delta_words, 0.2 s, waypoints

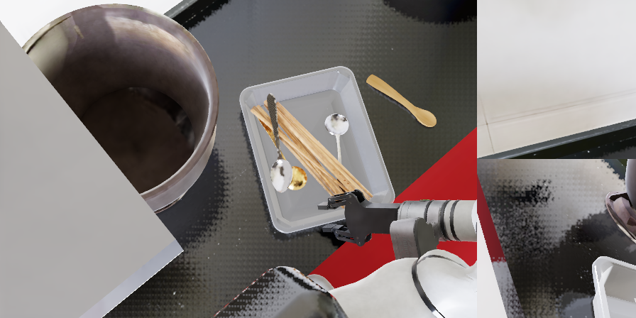R 154 913 180, -72 68 16, -22 -44 87, 32. L -447 742 58, -34 57 75, 91 1 40, 66. Camera 944, 0 96 30, 100 0 0

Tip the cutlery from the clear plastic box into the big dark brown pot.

R right 1 down 1 close 32
